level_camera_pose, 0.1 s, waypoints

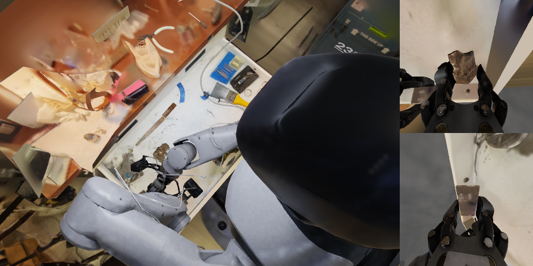R -197 1026 -71, -57 52 -63, 36 85 38, 41. L -85 1057 -112, 0 100 0, 69 -1 -72, 48. Camera 1073, 0 98 18, 100 0 0
R451756232443552437536585538041 L479764222500600500569499428048

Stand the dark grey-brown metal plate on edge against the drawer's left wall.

R453757229443552437536585538030 L479764222500600500569500428005
